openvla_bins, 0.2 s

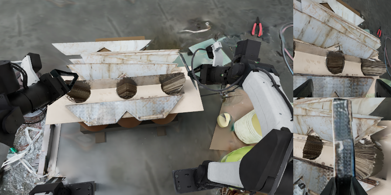R 171 -89 653, -65 -14 75, 76 -6 65, 17. L -238 -49 529, 35 -42 84, 78 -37 -51, 64. Camera 724, 6 -39 -92

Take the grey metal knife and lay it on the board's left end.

108 132 122 121 112 140 27 137 125 137 135 151 120 142
